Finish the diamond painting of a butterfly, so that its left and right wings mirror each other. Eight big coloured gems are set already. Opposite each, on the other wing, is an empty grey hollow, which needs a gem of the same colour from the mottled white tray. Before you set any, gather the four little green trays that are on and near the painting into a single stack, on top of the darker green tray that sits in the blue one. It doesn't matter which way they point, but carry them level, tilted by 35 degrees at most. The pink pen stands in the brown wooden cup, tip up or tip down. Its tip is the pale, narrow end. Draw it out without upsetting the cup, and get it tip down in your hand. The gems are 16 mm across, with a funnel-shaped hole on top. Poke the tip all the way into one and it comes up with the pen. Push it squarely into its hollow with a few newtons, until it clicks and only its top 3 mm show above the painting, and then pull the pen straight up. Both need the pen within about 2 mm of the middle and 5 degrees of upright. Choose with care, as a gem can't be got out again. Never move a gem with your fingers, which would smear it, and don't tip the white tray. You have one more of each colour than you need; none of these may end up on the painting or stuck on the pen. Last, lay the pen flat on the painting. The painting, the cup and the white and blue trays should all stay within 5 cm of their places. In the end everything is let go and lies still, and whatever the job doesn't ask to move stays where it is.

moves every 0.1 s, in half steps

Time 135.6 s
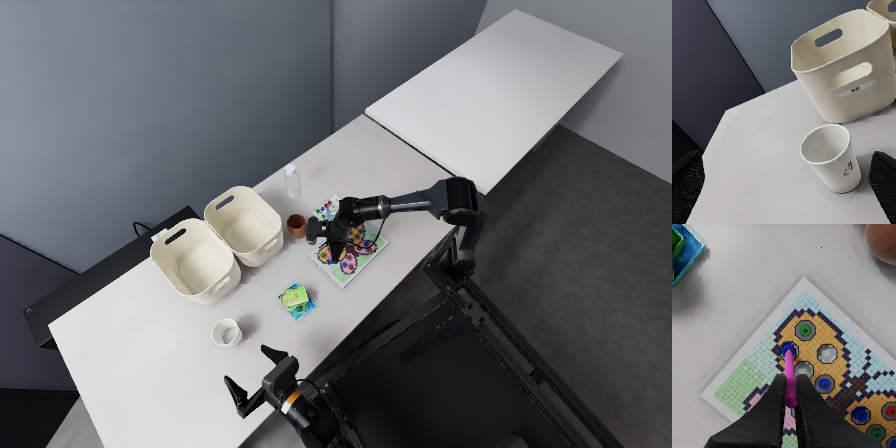C560 R503720357478598502509500600006 L455695274420517557557549566100

R506520500
R506520500
R500498500
R494478502
R496466501
R496454501
R497458529501506497495
R495460556502512499495
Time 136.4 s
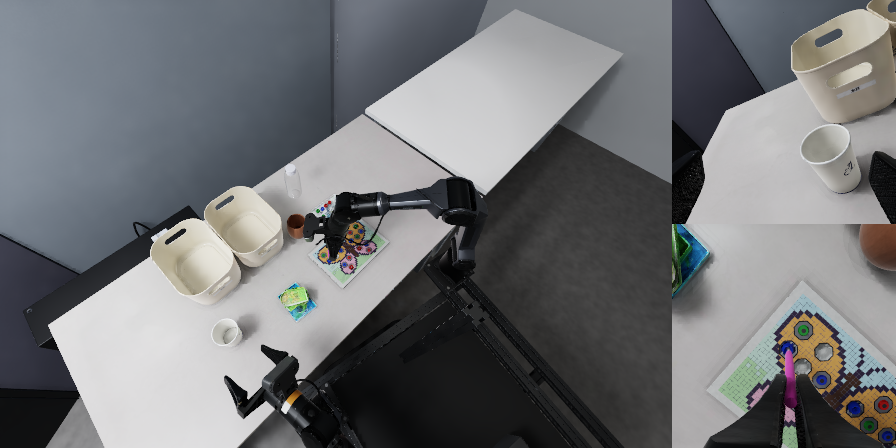C560 R502715358480598502510500600006 L455695274420517557557549566100

R492470583502520499495
R492482594502522499495
R494494591501522497495
R494496591500522496495
R494494593500522496495
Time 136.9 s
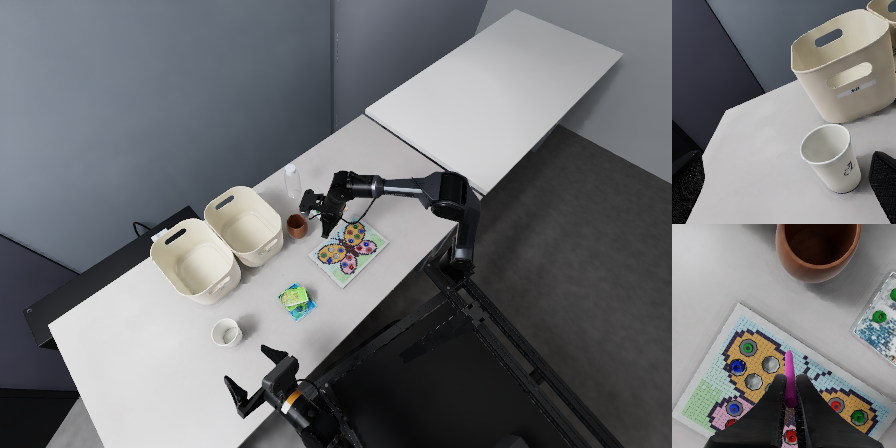C560 R499713375480598505525500597006 L455695274420517557557549566100

R494494591499520498495
R494494593499522498495
R495494588501520497495
R497494579499520498495
R500494558499516498495
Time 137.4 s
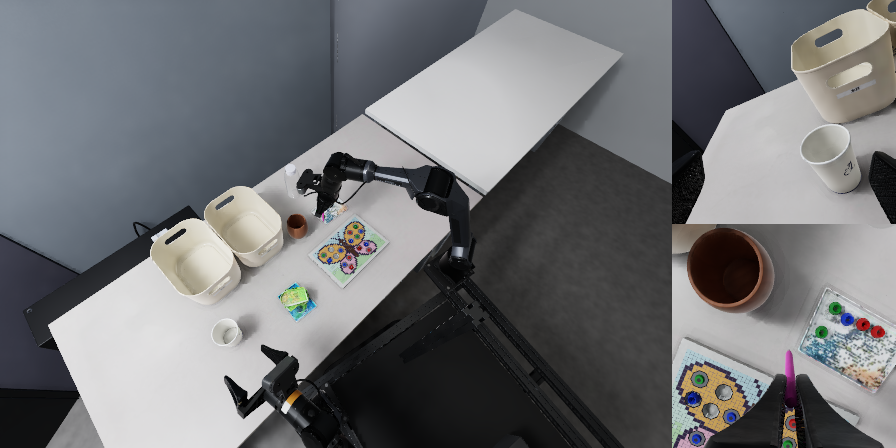C560 R497713392481598508538500593006 L455695274420517557557549566100

R501496549501512497495
R500500543501510497495
R501500540499510498495
R504500537499508498495
R505498533499508498495
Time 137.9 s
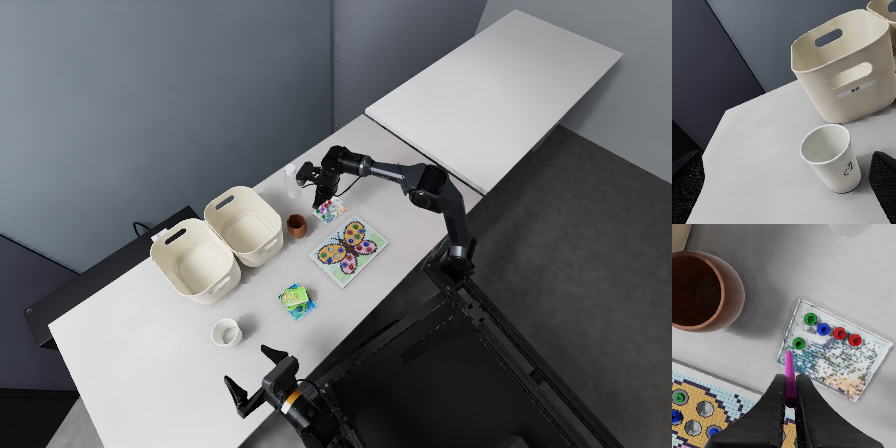C560 R496714399481598509542500591006 L455695274420517557557549566100

R505496522499506498495
R504500516
R506506510
R506506509
R506508509
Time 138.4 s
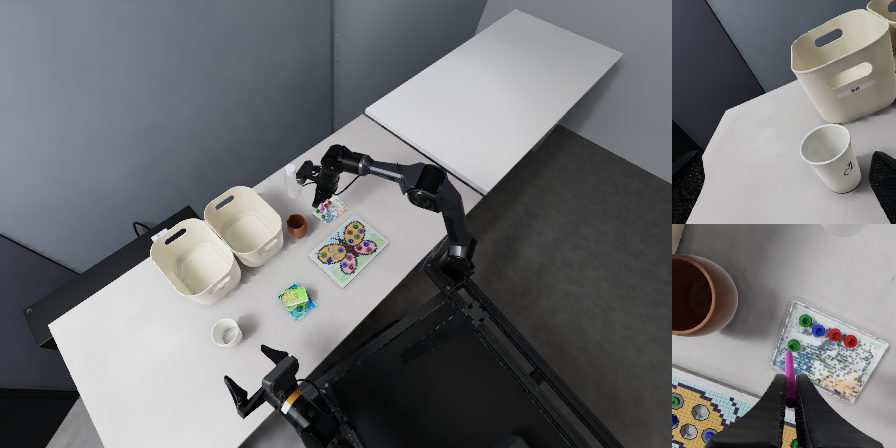C560 R496714400482598509543500590006 L455695274420517557557549566100

R504508509
R504508509
R504506509
R504506509
R504504509
